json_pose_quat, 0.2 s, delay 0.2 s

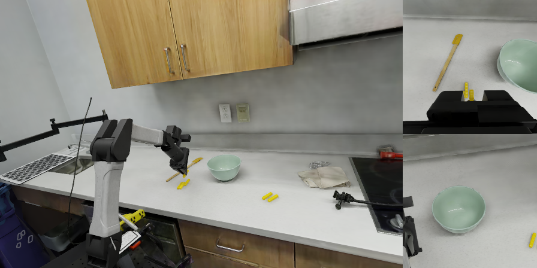R 417 263 76, 52 32 -79, 54 -84 2, 8. Camera 33 -554 558, 50 80 -32, 81 -57 -16
{"arm": {"position": [0.417, 0.263, 0.076], "rotation": [0.082, -0.908, -0.268, -0.310], "gripper": 0.008}}

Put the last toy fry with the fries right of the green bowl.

{"arm": {"position": [0.505, 0.184, 0.137], "rotation": [0.060, -0.913, -0.164, -0.368], "gripper": 0.000}}
